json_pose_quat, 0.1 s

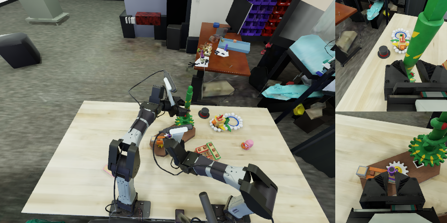R 348 62 128, 84 22 -50, 26 -97 1, 15. L 463 -25 275, 32 -87 -36, -94 -34 -3, 30. Camera -58 76 865, 63 1 -78, 4 -100 2
{"right": {"position": [0.348, 0.062, 0.128], "rotation": [0.062, -0.857, -0.114, -0.498], "gripper": 0.015}, "left": {"position": [0.463, -0.025, 0.275], "rotation": [0.316, 0.670, -0.481, 0.468], "gripper": 0.030}}

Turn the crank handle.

{"right": {"position": [0.349, 0.065, 0.130], "rotation": [0.067, -0.857, -0.120, -0.497], "gripper": 0.012}, "left": {"rotation": [0.316, 0.670, -0.482, 0.469], "gripper": 0.000}}
